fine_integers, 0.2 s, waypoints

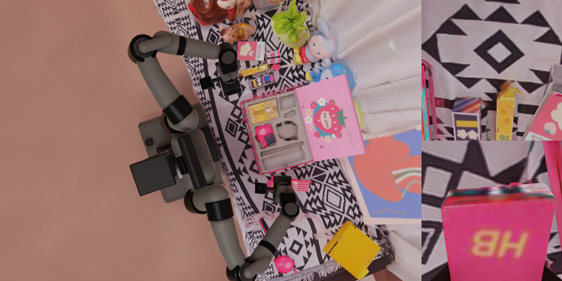R 326 -236 115, -1 0 -100, 36 93 0, 44. L 263 241 202, -1 0 -100, 5 100 0, 86. Base. Camera 123 79 2000, 0 -2 -100, 94 -33 1
32631,-23577,11488,-5668,-30774,-21,4376,26284,24089,20179,-759,-31293,8,8587,0,0,0

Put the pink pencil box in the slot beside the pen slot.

33529,-19158,11299,-3521,-31166,-29,0,26297,24077,20157,-756,-31290,14,8628,0,0,7
